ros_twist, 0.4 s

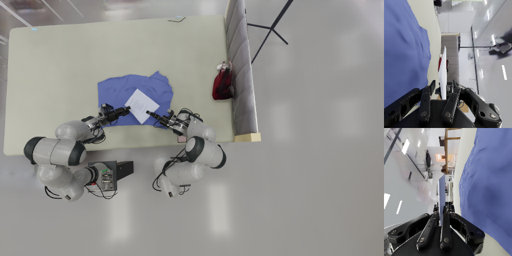R 432 -143 158, 50 86 2, 0 2 -100, 9. L 468 -13 165, 35 -94 -2, 0 -3 100, 52. Camera 183 -469 1315, 10 0 -100, -6 -100 -1

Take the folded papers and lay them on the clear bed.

right_twist: {linear: {x: 0.000, y: 0.000, z: 0.000}, angular: {x: 0.00, y: 0.00, z: 0.00}}
right_gripper: {position: 0.000}
left_twist: {linear: {x: 0.004, y: 0.001, z: -0.003}, angular: {x: -0.01, y: 0.00, z: 0.00}}
left_gripper: {position: 0.000}
